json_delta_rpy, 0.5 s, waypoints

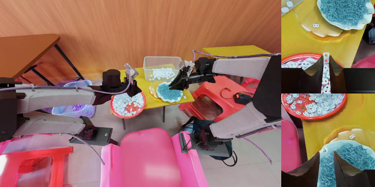R 275 -146 136, 0 95 -30, 100 0 -1, 22. L 253 44 119, 54 -77 -35, -78 -61 13, 9. Camera -90 -5 549, 59 8 -81, 8 -100 -4

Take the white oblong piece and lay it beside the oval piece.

{"right": {"position": {"x": -7.5, "y": 53.3, "z": 15.5}, "rotation": {"roll": 7.9, "pitch": -2.4, "yaw": 3.7}}, "left": {"position": {"x": 17.8, "y": -35.8, "z": 50.9}, "rotation": {"roll": -3.6, "pitch": -12.8, "yaw": -25.3}, "grip": 0.00}}
